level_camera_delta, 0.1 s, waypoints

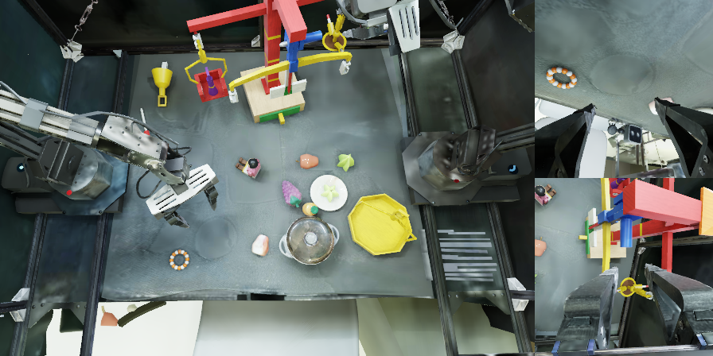R 127 416 396, -57 78 28, -28 -50 82, 27. L -164 731 132, 15 94 -31, 81 6 58, 63. Camera 828, 0 96 29, 100 0 0

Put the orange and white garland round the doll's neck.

R501500499499501499501 L496499484508504503501
